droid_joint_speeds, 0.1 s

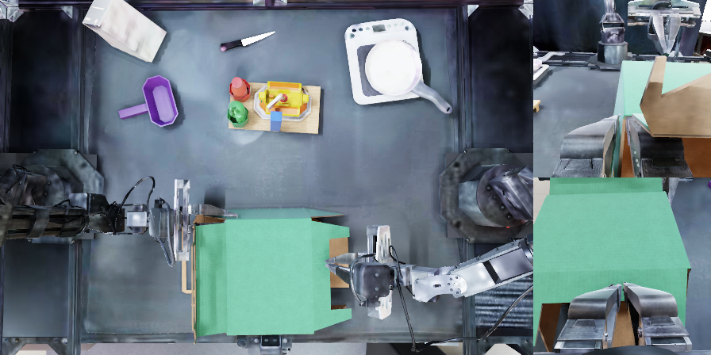R joints 34 -16 50 -74 27 96, -126 -111 140, 0 79 -61, 100 -1 -1, 0. L joints -14 11 67 -16 -72 1, -44 75 107, 0 -99 -12, -100 -1 3, 2. Camera 2 4 852, 4 1 -100, 0 -100 -1

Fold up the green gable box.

[-0.02, -0.03, 0.00, 0.01, -0.03, -0.03, 1.00, 0.00, 0.00, 0.00, 0.00, 0.00, 0.00, 1.00]
